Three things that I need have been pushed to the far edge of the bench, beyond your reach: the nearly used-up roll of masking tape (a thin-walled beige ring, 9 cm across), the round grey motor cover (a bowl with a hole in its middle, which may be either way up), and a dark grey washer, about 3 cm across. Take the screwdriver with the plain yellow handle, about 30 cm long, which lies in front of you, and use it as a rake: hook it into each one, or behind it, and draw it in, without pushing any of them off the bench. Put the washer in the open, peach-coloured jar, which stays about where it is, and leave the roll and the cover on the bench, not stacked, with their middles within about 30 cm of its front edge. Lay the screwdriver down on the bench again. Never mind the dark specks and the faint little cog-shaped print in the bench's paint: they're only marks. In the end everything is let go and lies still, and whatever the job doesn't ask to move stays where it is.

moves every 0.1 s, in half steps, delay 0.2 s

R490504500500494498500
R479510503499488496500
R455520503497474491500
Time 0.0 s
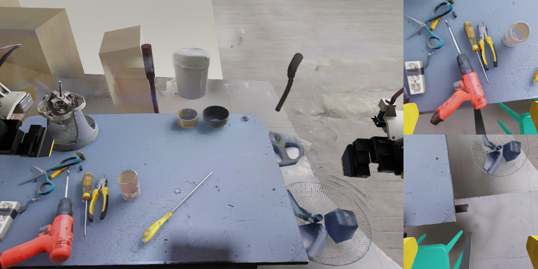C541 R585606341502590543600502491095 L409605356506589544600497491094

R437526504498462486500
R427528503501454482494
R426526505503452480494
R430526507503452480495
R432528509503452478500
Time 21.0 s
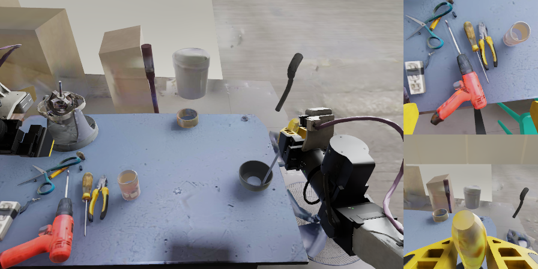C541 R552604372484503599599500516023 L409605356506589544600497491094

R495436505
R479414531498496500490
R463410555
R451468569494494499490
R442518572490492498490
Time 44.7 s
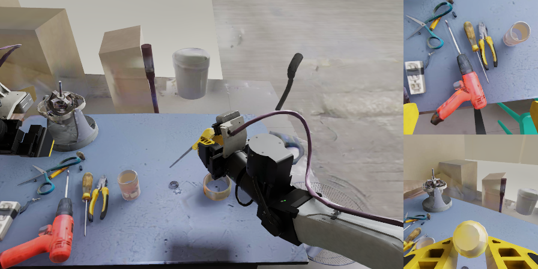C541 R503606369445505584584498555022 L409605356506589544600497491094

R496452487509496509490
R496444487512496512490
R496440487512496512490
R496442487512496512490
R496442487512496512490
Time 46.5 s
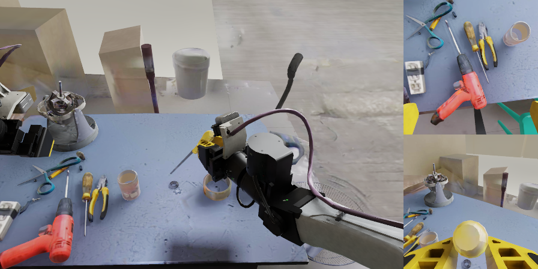C541 R503605367444507583583500556022 L409605356506589544600497491094

R498486502
R498492502
R500494502
R500492502
R503492507495504505490
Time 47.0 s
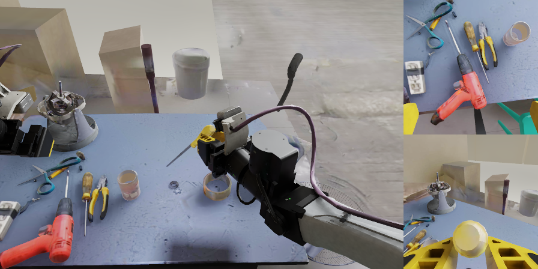C541 R503602367443504582582500557022 L409605356506589544600497491094

R506492511491508509490
R513492520478516513490
R522500528467524517490
R529512533459530518490
R535528534450534518490
R541544535447534518490
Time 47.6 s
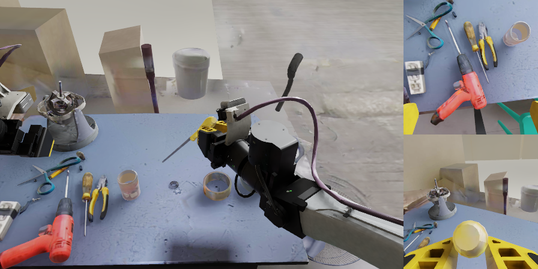C541 R504597369447504585585511552022 L409605356506589544600497491094

R543556537443534517490
R549568538443534517490
R553574537441536517490
R559576534441538517490
R558576527443538517490
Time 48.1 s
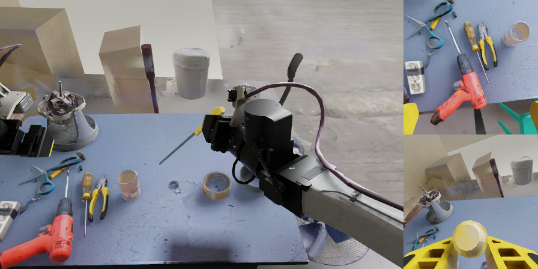C541 R509598374460522589588538530022 L409605356506589544600497491094

R559578524443536517490
R562582520443536517490
R562584516443536517490
R559586509443534517490
R557588501445532518490
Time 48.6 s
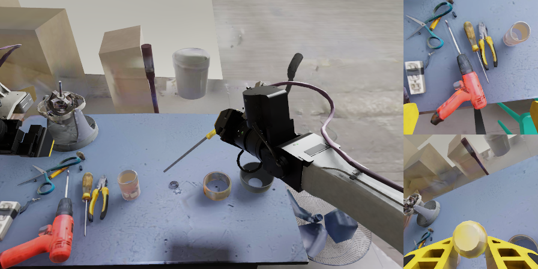C541 R517604379471540587584554503022 L409605356506589544600497491094

R555590497444532520490
R556594491442532519490 L520514511496504501500
R554594488442532519490 L543526521493510503500
R549588483447528518490 L562540532489512504490
R542582480453524515490 L565550539487510506490
